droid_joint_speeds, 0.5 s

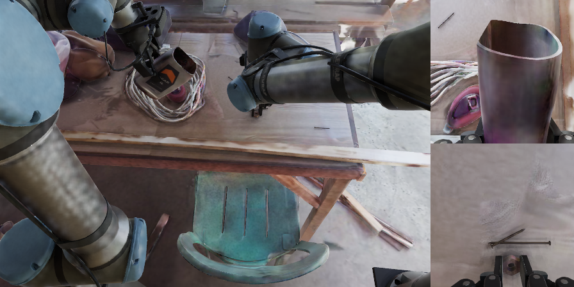R joints -43 -122 -98 -51 92 34, 523 -22 19, 0 0 -100, 22 -98 0, 21. L joints -81 -97 -108 -66 75 98, 521 262 174, 0 -28 -96, -100 -1 0, 57. Camera -111 -5 764, 56 11 -82, 11 -99 -6

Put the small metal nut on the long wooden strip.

[0.12, 0.39, -0.33, -0.09, -0.02, -0.51, 1.00, 0.00, 0.00, 0.00, 0.00, 0.00, 0.00, 0.81]
